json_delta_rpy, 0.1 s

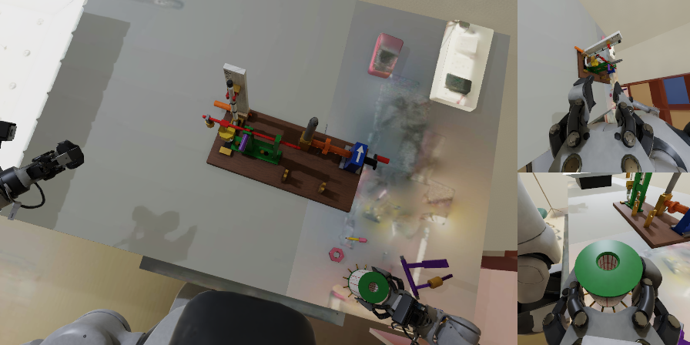R 229 -286 81, 30 94 -17, 95 -30 -1, 85. L 335 439 304, 74 -63 -24, -14 -49 86, 32. Camera 242 4 1031, 21 6 -98, 26 -97 0

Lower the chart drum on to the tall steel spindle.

{"right": {"position": {"x": 7.8, "y": 5.3, "z": 14.5}, "rotation": {"roll": -0.1, "pitch": 0.2, "yaw": -0.1}, "grip": 0.37}, "left": {"grip": 0.27}}
